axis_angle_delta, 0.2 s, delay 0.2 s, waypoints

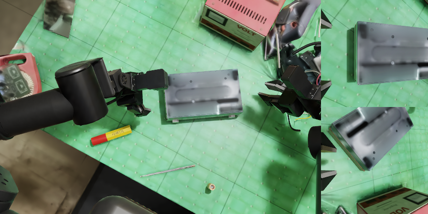R 524 -138 113, 8 61 -79, 99 -12 0, 29. L 348 163 103, 22 -34 -91, -84 -55 0, 79. Camera 202 35 1059, 14 8 -99, 48 -88 0

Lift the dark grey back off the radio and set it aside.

right position: -1.2 2.7 -4.7; rotation: -0.34 -0.12 0.93 0.5; gripper: 0.4
left position: 1.5 -2.4 -4.8; rotation: 0.12 0.19 -0.97 0.5; gripper: 7.8
